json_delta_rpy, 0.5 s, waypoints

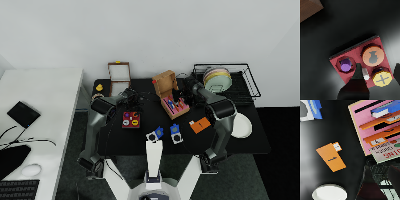R 351 -234 176, 7 -15 -99, 99 8 6, 29. L 341 101 72, -2 0 -100, -50 -86 1, 53. Camera -167 10 1078, 51 -2 -86, -5 -100 -1

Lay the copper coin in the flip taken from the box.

{"right": {"position": {"x": 0.1, "y": -0.1, "z": 0.0}, "rotation": {"roll": 0.1, "pitch": 0.0, "yaw": 0.0}, "grip": 0.30}, "left": {"position": {"x": 3.1, "y": -2.0, "z": -31.9}, "rotation": {"roll": 0.7, "pitch": -0.8, "yaw": -2.5}, "grip": 0.52}}
